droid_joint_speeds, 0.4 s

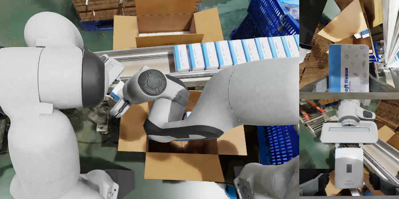R joints 51 14 4 -133 -15 172 62, 331 170 207, 26 33 -91, 79 -62 0, 76. L joints -28 30 34 -126 -52 81 34, 375 226 144, -58 -73 -36, 78 -62 0, 48. Camera 49 80 906, 35 1 -94, -4 -100 -3

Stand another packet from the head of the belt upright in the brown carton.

[0.06, 0.17, -0.08, 0.07, -0.09, 0.12, 0.06, 0.43, 0.00, 0.00, 0.00, 0.00, 0.00, 0.00, 0.00, 0.43]
